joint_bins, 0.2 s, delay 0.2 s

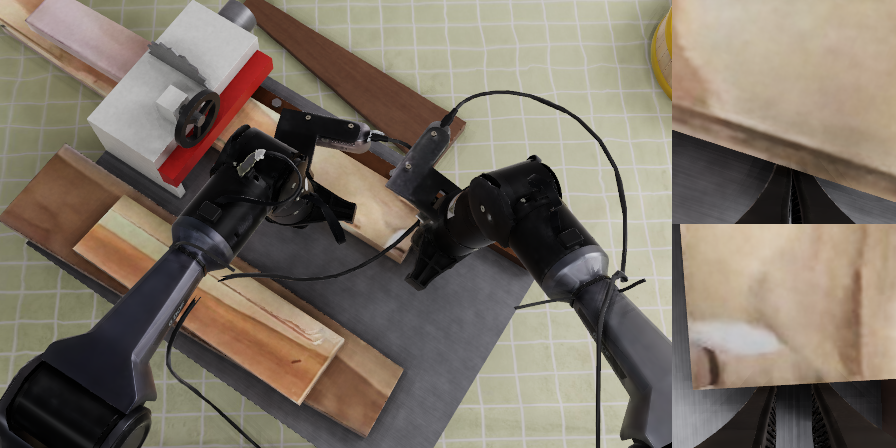R joints 24 109 -87 9 59 -33, 379 -93 112, 15 23 -96, 82 -58 -1, 14. L joints -32 120 -107 2 67 -17, 419 55 111, 21 -10 -97, -26 -96 4, 0. Camera 88 11 934, 36 0 -93, 0 -100 0

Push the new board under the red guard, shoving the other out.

131 136 115 127 133 131 36 134 126 127 126 129 136 0
